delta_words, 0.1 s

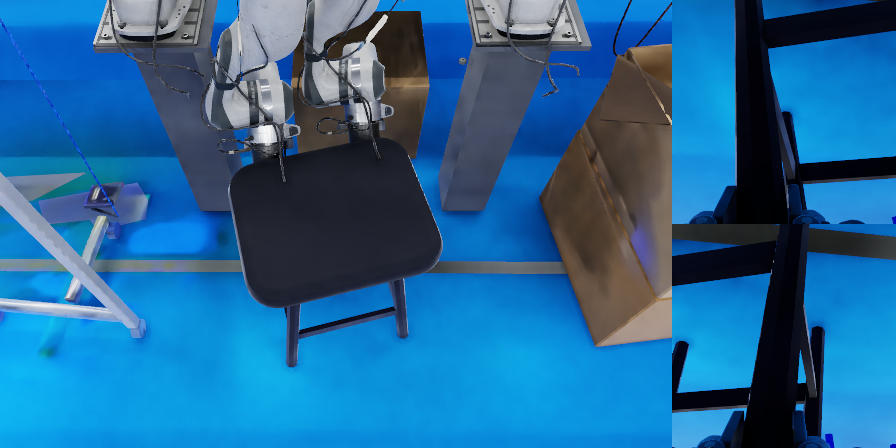R 71 1117 764, 7 77 -64, 100 -1 10, 33. L -166 1112 701, 3 80 -60, 100 2 8, 34. Camera 1449, -1 86 51, 100 1 0

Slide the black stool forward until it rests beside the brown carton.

R right 7 up 22 away 39 tipnear 2 cw 1 tipleft 1 close 33 L right 9 up 21 away 32 tipnear 3 cw 2 tipright 1 close 34
